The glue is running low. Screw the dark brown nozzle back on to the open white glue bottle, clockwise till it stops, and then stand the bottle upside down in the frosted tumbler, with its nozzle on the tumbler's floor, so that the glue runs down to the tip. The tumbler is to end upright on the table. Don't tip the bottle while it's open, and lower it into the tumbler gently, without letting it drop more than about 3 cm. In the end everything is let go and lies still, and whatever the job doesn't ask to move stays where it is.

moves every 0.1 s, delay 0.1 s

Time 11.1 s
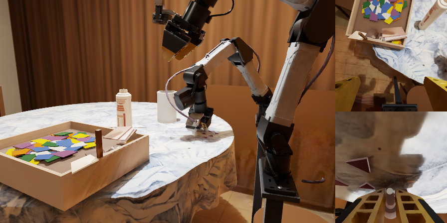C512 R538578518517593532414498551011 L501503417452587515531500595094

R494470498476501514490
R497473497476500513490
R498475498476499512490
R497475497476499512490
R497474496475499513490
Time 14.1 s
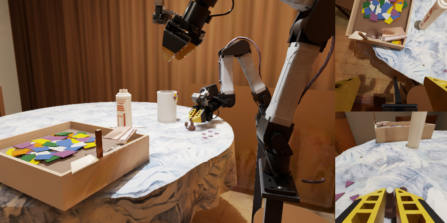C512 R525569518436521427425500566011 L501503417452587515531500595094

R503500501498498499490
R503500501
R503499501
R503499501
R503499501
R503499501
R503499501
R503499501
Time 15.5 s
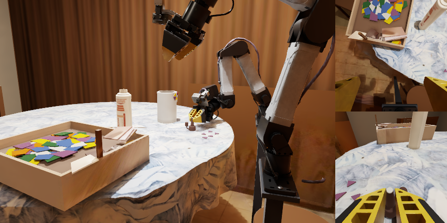C512 R525570518437520425424502565016 L501503417453587515531500595094

R500495500501501498538 L496509511501499504500
R498490500502503497516 L496511517502499507500
R495476501504507496507 L496514523503498509500
R491465502507510496500 L495517524503497510500
R490466501509512494500 L495520525503496509500
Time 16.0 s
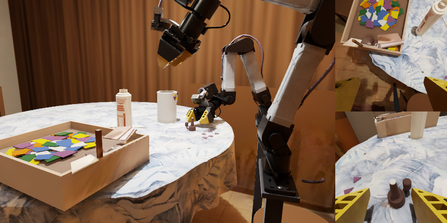C512 R528571518440531426426514566058 L498508424445582518533501595094

R486469502510514494500 L494522524503495509500
R480474503510515494500 L494521523503495509500
R476474503510516495500 L494521522503494510500
R476475503510516495500 L493520522503494510500
R477475503511516494500 L493520521503494510500
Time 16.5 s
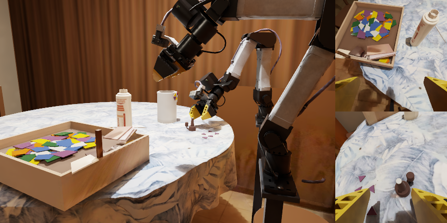C512 R531568518443555439440523577058 L493517436434572522532501595094

R477475504510516494500 L493521521503494510500
R476473503510516495500 L493521521502495510500
R476473503510516494500 L493520520502495510500
R477473502510516494500 L492521521502495510500
R476474502510515494500 L491526521501495509500
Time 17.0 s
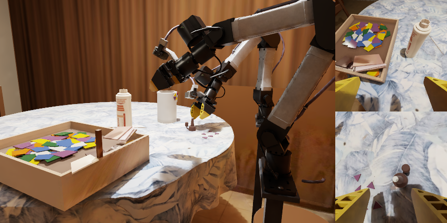C512 R531567519452576457460525588058 L489525448422558524530501595094

R478479501510515493500 L491528521501495508500
R479484501510515491500 L491528521501495508500
R481487501510515491500 L492527521501495509500
R480488501509515491500 L492527521500495509500
R481489500509515491500 L493528520500495508500
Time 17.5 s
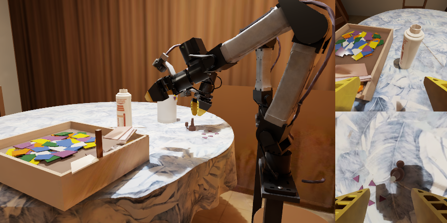C512 R530564519467591474480520596059 L484534460414543525528500596094

R481490499509514491500 L492528520500495508500
R482491498510513491500 L492528521500495509500
R481491498507509497500 L496521512498496505500
R481492498506509498500 L498521509497497504500
R484492499507508497500 L497515510499497506500
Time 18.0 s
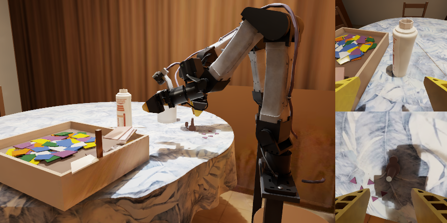C512 R530564520486598488500513599059 L480543470408532524525500597094

R484493498507507497500 L497517514499498506500
R484493497505505501500 L500517508496498503500
R484493497505504501500 L500513506497498503500
R485493497505504500500 L499508506498499504500
R485495496505503500500 L499509507498499503500
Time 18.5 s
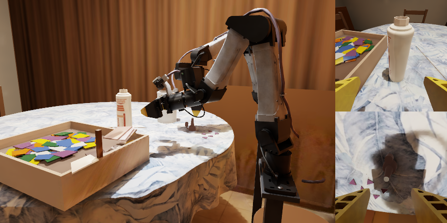C512 R529564520496600493510507599059 L479547474406525522523499597094

R486496497505503500500 L499509507497499503500
R486495497505502500500 L499506508498499503500
R485495497505502501500 L499505509498500503500
R485495497505502501500 L498503510499500504500
R486496497504501502500 L498500510500500504500
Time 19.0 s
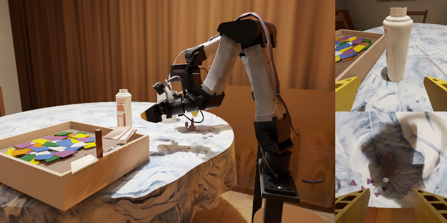C512 R529564520505600497516502599059 L478551476405522522522500598094

R486496497503500504500 L498498508
R487496497503499505500 L498495506
R488495497503498505500 L498493506
R487495497503498505500 L498493506
R487496497503498505500 L498493506
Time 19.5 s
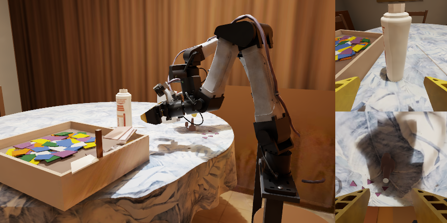C512 R529564520507600498518501598059 L478553477405521521522501597094

R487496497503498505500 L498494506
R488496497503497505500 L498493506
R488496497503497505500 L498494506
R488496497503497506500 L498493506
R487496498503497506500 L498494506
R488496498503497505500 L499493506
R489496498503497505500 L498493506
R488496498502497506500 L498494506
R487496498502498506500 L498493506
R489496498503498505500 L498494506
R489496498503498505500 L498493506
R489496498503497505500 L499494506
R488496498503497505500 L499493506
R488496498502497505500 L498493506
R488496498502497505500 L498494506
R488496498502497505500 L498494506
R488496498502497505500 L499494506
R487496498502497506500 L499494506
R488496498502497506500 L498494506
R489496498503497505500 L499494506
R489498498503497505500 L495495507
R489500498503497505500 L491496508500500504500
R489505498503497505500 L483499511501500506500
R489510497503497505500 L476503511500500507500
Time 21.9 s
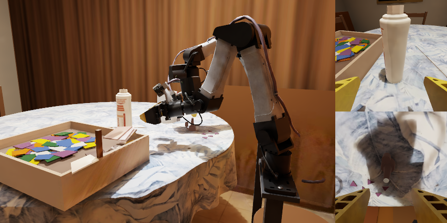C512 R529564520507600498519501598059 L477553478404519522522500597094

R490517497503497504500 L469508511500501507500
R494523499504497502500 L465509509499501507500
R495520499504497501500 L473505507499501505500
R496519500504497502500 L477503508498502503500
R494518499503496503500 L478500509499502503500
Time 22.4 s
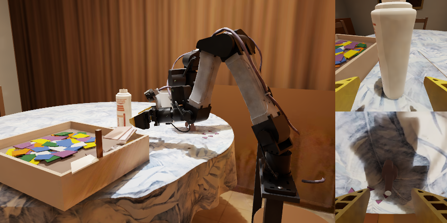C512 R527569519505600498519501598059 L467557481403512521521501598094

R495519499503496502500 L476499508500501503500
R496515500504496502500 L482501505
R496514500504497502500 L485500505
R495512500503497503500 L486499505
R495513499503496503500 L485499504
